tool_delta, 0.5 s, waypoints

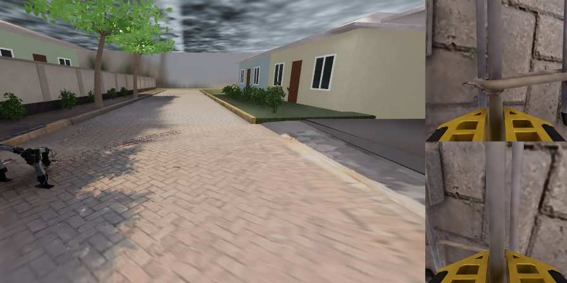R -2009 972 2266, -25 94 23, 82 33 -46, 8. L -2148 972 2269, 46 87 15, 82 -36 -45, 8. Camera 1122, 0 28 96, 100 0 0

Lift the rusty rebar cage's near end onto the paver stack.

R496418470512502504492 L496451434495493510492
